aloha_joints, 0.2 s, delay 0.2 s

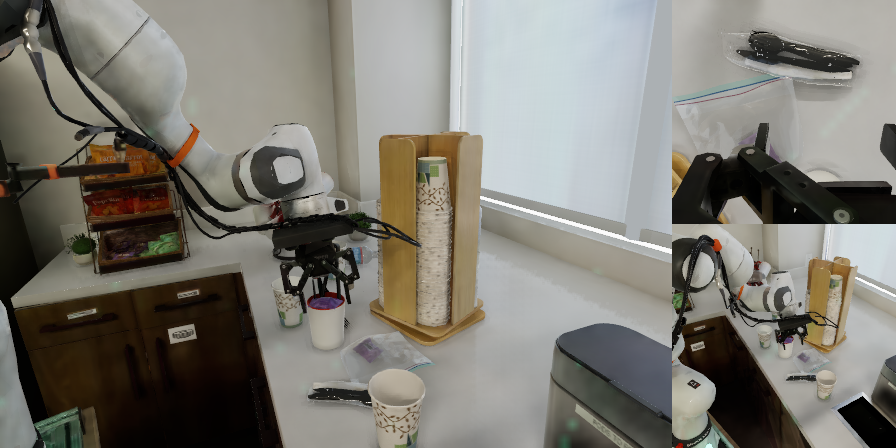R joints 16 2 -10 -134 -18 137 -40, 511 9 167, 3 -22 -98, -84 52 -14, 82. Camera 154 -568 527, 54 80 -28, 82 -57 -6
[0.272, 0.030, -0.180, -2.340, -0.311, 2.382, -0.692, 0.93]

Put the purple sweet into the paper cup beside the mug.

[0.278, 0.154, -0.143, -2.181, 0.036, 2.358, -0.665, 0.93]
